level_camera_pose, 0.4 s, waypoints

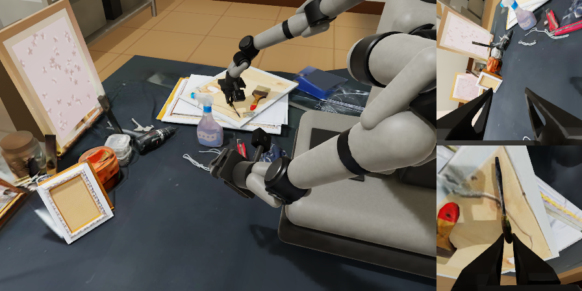R 46 736 1176, -8 99 10, -96 -5 -29, 16. L 8 543 556, -50 55 67, 72 69 -3, 60. Camera 814, 0 64 77, 100 0 0
R512684544492599510404495471016 L502636389450555567572569497060

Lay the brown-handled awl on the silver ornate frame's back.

R512686544492599510404495471031
